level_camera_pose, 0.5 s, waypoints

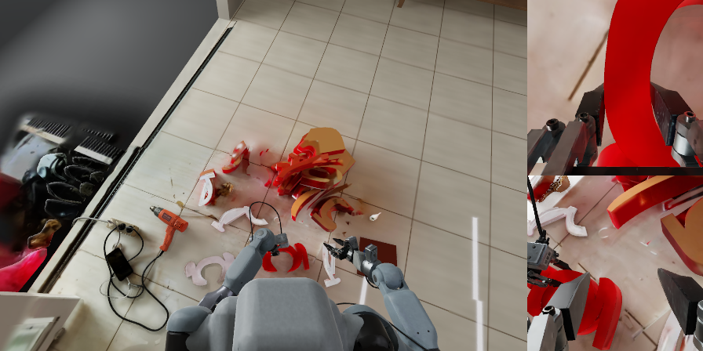R 314 1239 257, -51 65 56, 85 30 43, 58. L 84 1442 261, 24 97 4, 20 -1 -98, 36. Camera 1482, 1 90 43, 100 -1 0
R578810314449565556585530543058 L521861315524597504520499402036

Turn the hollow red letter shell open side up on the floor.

R562804317422554531562566542058 L518830315554578531495540409016
